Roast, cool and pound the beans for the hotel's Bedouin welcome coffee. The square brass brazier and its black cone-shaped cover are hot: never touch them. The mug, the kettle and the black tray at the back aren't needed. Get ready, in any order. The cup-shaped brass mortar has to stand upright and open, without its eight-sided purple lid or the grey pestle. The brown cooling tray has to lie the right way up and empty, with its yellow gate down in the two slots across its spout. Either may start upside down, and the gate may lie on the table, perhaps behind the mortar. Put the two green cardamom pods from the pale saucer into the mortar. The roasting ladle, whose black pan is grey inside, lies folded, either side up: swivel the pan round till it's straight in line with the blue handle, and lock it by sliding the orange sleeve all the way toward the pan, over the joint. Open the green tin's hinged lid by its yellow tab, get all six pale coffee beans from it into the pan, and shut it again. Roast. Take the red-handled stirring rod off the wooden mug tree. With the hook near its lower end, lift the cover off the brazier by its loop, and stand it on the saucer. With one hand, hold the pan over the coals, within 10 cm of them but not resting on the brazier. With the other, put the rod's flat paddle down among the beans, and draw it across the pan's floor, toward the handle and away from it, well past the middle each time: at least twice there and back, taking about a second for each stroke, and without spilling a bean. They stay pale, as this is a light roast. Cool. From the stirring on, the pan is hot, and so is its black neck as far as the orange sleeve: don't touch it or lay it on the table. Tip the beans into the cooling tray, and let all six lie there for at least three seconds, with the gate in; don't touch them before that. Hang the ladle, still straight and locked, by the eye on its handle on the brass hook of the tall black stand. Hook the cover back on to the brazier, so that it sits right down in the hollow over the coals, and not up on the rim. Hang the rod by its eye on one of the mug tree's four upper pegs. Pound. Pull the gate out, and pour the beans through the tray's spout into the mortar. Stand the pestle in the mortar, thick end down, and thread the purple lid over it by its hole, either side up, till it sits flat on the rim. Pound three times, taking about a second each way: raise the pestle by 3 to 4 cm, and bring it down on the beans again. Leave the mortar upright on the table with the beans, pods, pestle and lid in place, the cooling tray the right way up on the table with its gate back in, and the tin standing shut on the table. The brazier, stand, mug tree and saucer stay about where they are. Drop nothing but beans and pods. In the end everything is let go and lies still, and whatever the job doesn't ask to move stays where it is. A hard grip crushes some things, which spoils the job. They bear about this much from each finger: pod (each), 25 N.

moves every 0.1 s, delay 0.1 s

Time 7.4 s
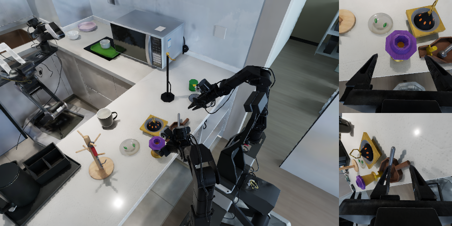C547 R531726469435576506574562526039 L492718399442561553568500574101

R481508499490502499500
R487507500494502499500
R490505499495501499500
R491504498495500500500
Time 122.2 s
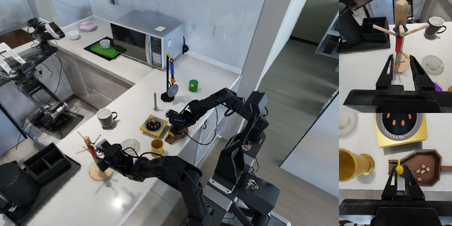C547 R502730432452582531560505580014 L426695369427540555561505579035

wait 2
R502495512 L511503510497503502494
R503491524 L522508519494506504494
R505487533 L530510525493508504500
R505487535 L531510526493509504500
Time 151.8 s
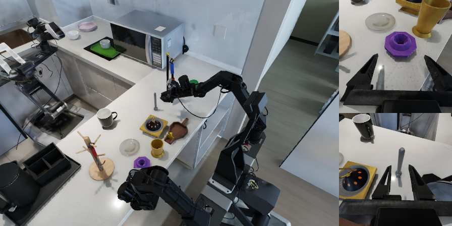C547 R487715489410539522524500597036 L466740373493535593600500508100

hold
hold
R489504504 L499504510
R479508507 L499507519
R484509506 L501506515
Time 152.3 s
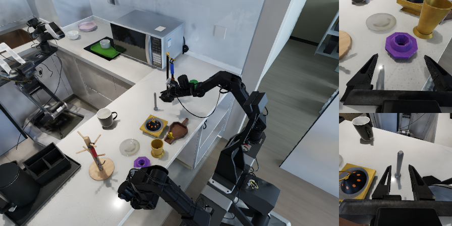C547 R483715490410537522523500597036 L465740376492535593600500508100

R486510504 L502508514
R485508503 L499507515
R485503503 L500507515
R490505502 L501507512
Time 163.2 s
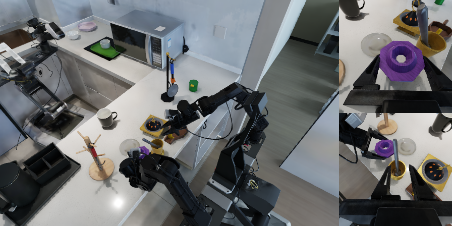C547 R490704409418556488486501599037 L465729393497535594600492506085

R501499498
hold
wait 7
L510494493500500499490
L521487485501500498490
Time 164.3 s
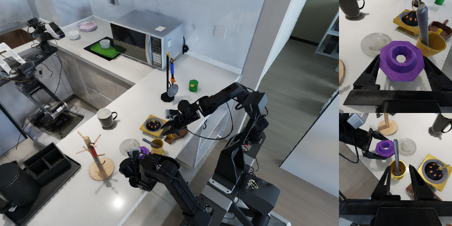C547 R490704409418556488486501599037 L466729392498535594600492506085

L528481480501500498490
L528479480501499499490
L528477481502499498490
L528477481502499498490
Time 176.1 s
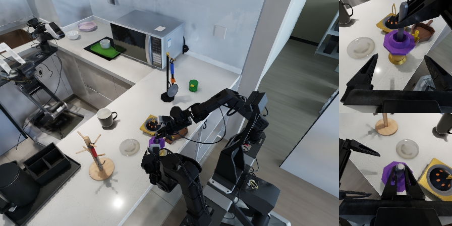C547 R481714408417554487484500599015 L486721392495536593600499506099

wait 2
R500502499
R499505499
R500507499
R500508500
R500509500
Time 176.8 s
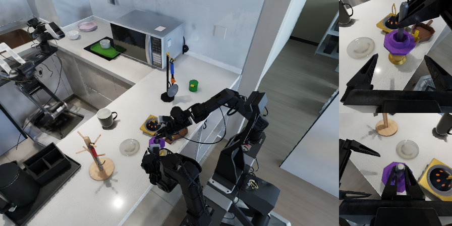C547 R481714408416553487485500599015 L486721392495536593600499506099

R500511500
R501513500
R500500500500500500490
hold
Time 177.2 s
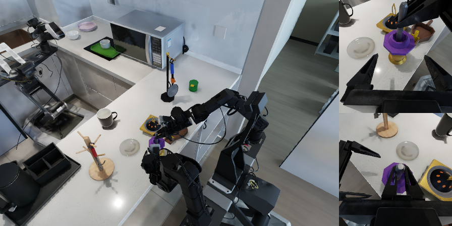C547 R481713408415551487484500599015 L486721392495536593600499506099

hold
R500503500
R500502500
R500500500
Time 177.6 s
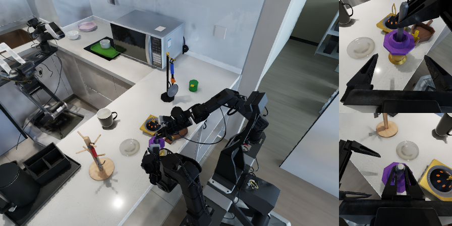C547 R481713408415552487484500599015 L486721392495536593600499506099

R501498500501500497490
R501492499
R500485498
R499481498
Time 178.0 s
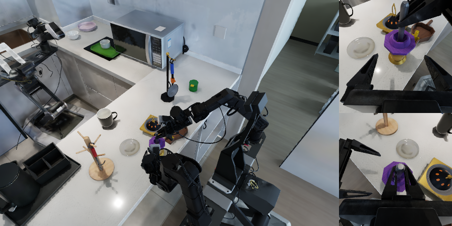C547 R482713408418556487484500599015 L486721392495536593600499506099

R499478499
R498480499499500503490
R498483499499500503490
R499488500
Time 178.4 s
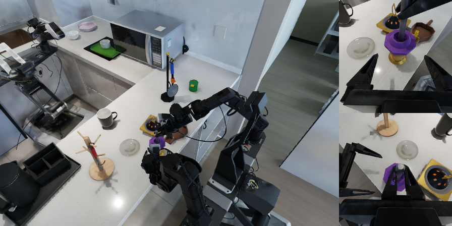C547 R482709408418556487484499599015 L486721392495536593600499506099

R499490500
R499496500
R499500500
R499507500
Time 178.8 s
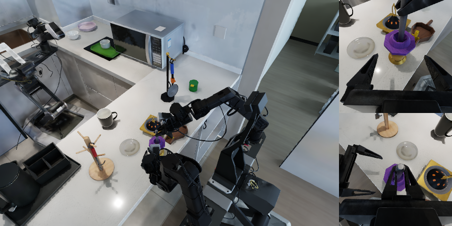C547 R481708408418555487484500599015 L486721392495536593600499506099

R499514501
R499515501
R499515501
R499511500
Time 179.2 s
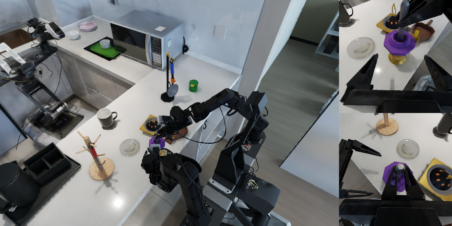C547 R481713408417554487484500599015 L486721392495536593600499506099

R500510500
R500507500
R501507500
R501502500
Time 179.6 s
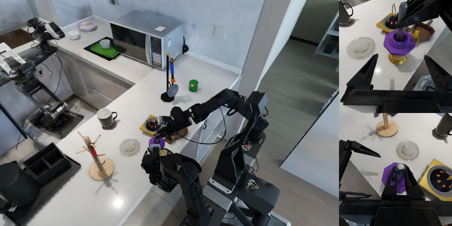C547 R481714408416552487484500599015 L486721392495536593600499506099

R501497500
R501491500
R501486499
R499480499
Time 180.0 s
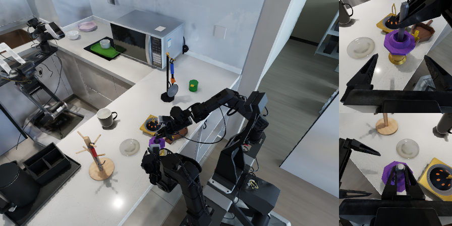C547 R482713408418555487484500599015 L486721392495536593600499506099

R499477499
R498478499
R498481499
R499486499
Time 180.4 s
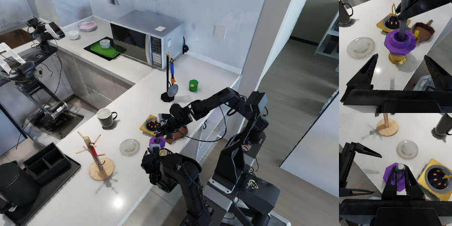C547 R482709408418556487484500599015 L486721392495536593600499506099

R499491499
R499497499
R499500500
R499507500
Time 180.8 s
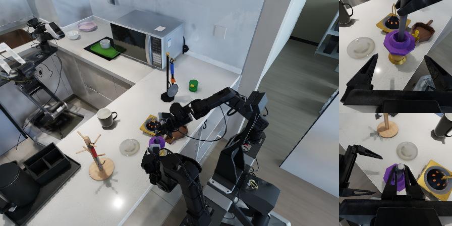C547 R481708408418555487484500599015 L486721392495536593600499506099

R499514501
R499516501
R499515501
R499511500
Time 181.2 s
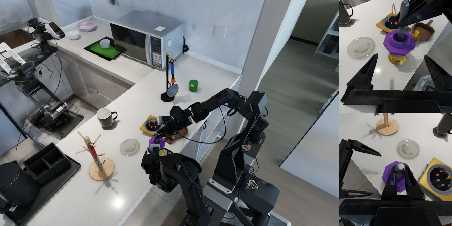C547 R481714407417554486484500599015 L486721392495536593600499506099

R500510501
R500508501
R501507501
R501502500
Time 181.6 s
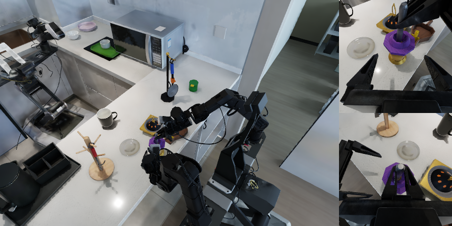C547 R481714407416552486484500599015 L486721392495536593600499506099

R501497500
R501491500
R501486500
R499480500
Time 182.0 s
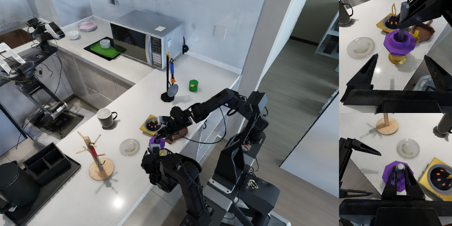C547 R482713408418556487484500599015 L486721392495536593600499506099

R498477500
R498478499
R498481499
R499486500
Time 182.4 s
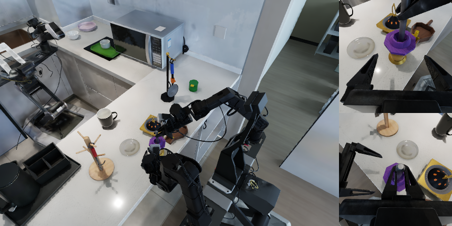C547 R482709408418556487484500599015 L486721392495536593600499506099

R499490499
R499496500
R499500500
R499506500
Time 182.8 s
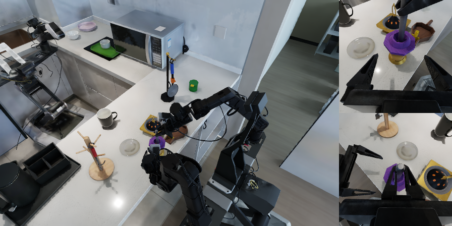C547 R481708408418555487484500599015 L486721392495536593600499506099

R499511501
R499509501
R499507501
R498505500
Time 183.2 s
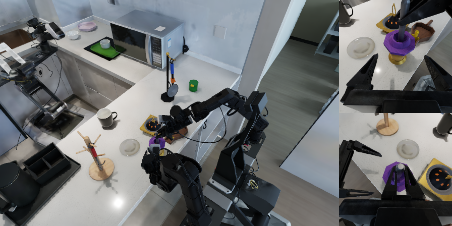C547 R482713407418555487484500599015 L486721392495536593600499506099

R498505500
R498505500
R499504501
R500505501
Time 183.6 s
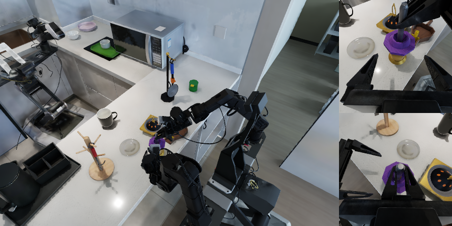C547 R481714407417554486484500599015 L486721392495536593600499506099

R501508501
R501508500
R501507501
R501507501
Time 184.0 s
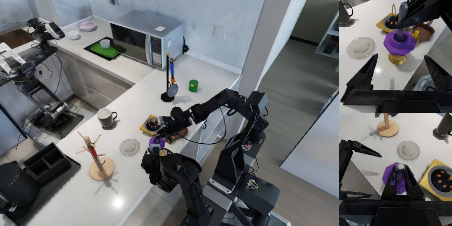C547 R481714407416552486484500599015 L486721392495536593600499506099

R501507501
R501507501
R501507501
R501507500
R501507500
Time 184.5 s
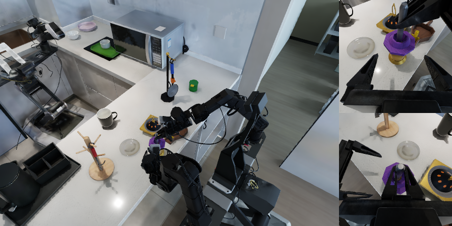C547 R481714407416552486484500599015 L486721392495536593600499506099

R501506500
R501506500
R501506500
R501505500
R501505500500500498524
R500505501500500498524
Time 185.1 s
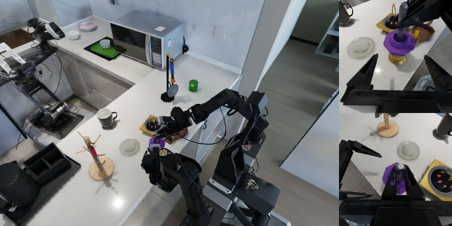C547 R481714407416553486484500599019 L486721392495536593600499506099

R500503500500500499519
R497486499499500504500
R497480500499500505500
R497486500499500503500
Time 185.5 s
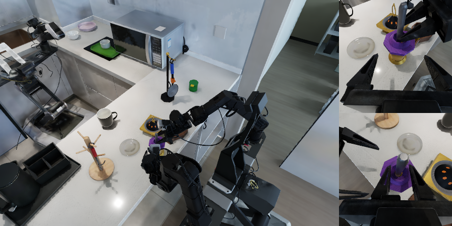C547 R482718407418556487484500599037 L486721392495536593600499506099

R499495500
R509490501
R519484502500500501500
R525478503
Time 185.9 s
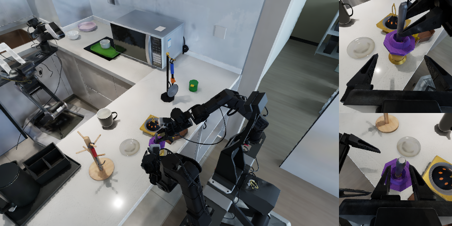C547 R484715408418555487484500599037 L486721392495536593600499506099

R527477503
R527482502
R526485503
R516492501
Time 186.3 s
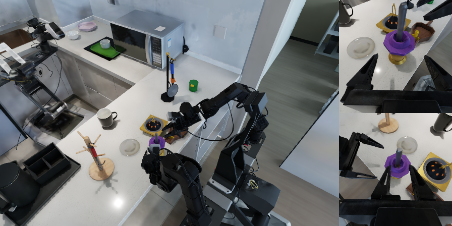C547 R494707409417554486483500599037 L486721392495536593600499506099

R507497500
R502501499
R501503499
R501502500
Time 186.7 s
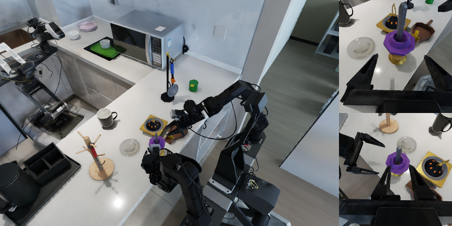C547 R496705410416553486483500599037 L486721392495536593600499506099

R500502499
hold
hold
hold
hold
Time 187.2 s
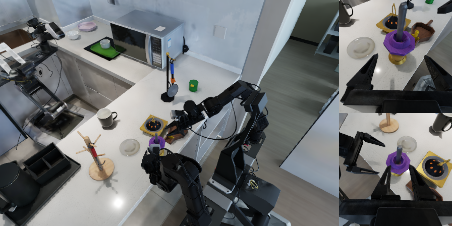C547 R496706409417553486484500599037 L486721392495536593600499506099

hold
hold
hold
hold
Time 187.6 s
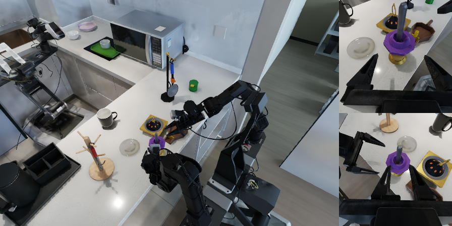C547 R496706409417553486484500599037 L486721392495536593600499506099

hold
hold
hold
hold
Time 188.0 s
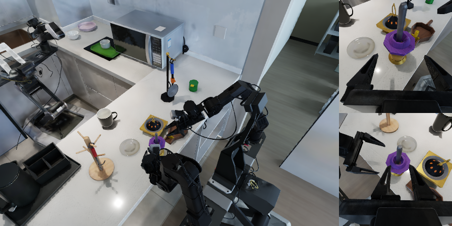C547 R496706409417553486484500599037 L486721392495536593600499506099

hold
hold
hold
